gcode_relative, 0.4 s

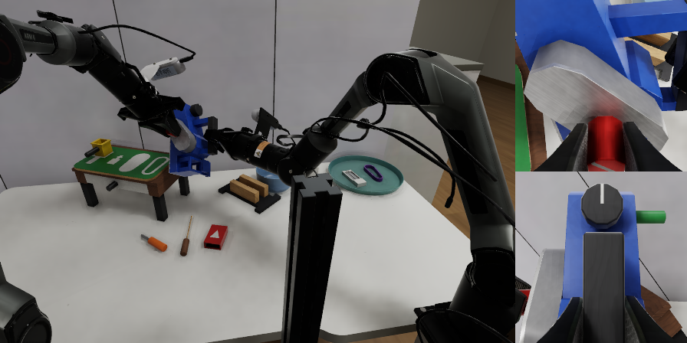R 437 52 216, 72 69 4, 57 -57 -59, 20. L 430 142 240, 32 -48 -82, -53 -81 26, 19. Camera -224 70 498, 85 -16 -50, -18 -98 0

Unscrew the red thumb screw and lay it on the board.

T1 G91 G1 X0.0 Y0.0 Z0.0 A0.0 B0.0 C0.0 S0.0
T2 G91 G1 X-16.1 Y16.7 Z15.6 A1.7 B-1.3 C-1.4 S0.0
